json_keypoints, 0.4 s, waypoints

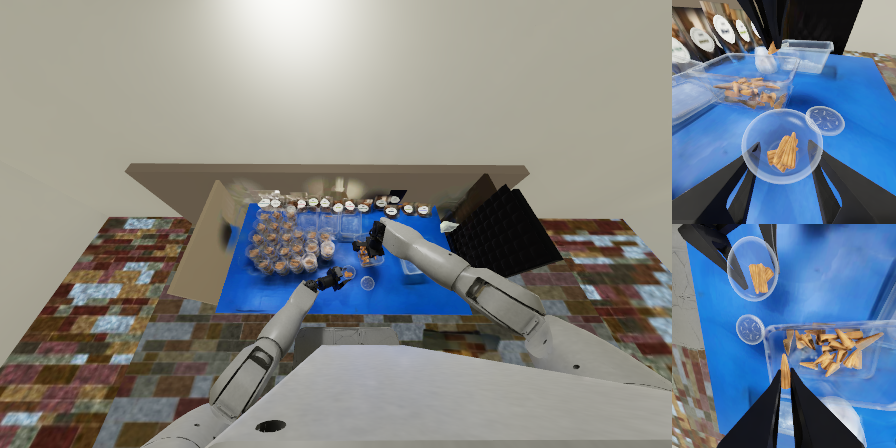R 492 -118 120, -20 9 -98, 98 11 -19, 11. L 420 -5 43, 40 -85 -34, -90 -43 0, 55. Base. Camera 160 58 1001, 50 0 -86, 0 -100 0
{"right": {"points": [515.4, -128.4, 236.9, 476.6, -119.7, 122.7, 506.5, -116.4, 116.9]}, "left": {"points": [372.2, 97.2, 83.8, 386.1, -20.9, 42.7, 454.3, 11.3, 42.7]}, "base": [0.0, 0.0, 0.000]}

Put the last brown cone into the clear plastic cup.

{"right": {"points": [470.7, -54.4, 224.6, 422.8, -29.7, 116.3, 450.5, -32.0, 107.5]}, "left": {"points": [372.1, 97.2, 83.8, 386.8, -20.4, 42.6, 453.2, 10.8, 42.6]}, "base": [0.0, 0.0, 0.001]}
